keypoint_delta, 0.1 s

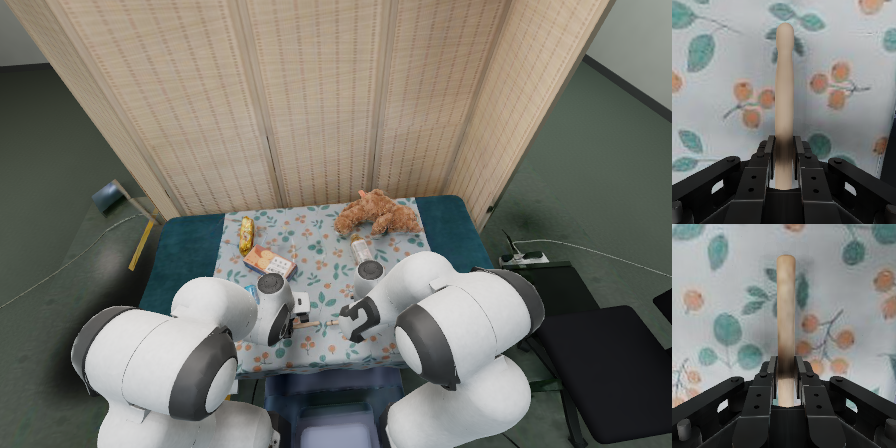R 80 1048 414, 1 100 0, 14 0 -99, 15. L -183 1042 379, 1 100 1, 14 1 -99, 15. Camera 1094, -2 78 62, 100 2 0

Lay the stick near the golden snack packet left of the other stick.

R496509501502500487498501516 L502516503495500514500501484
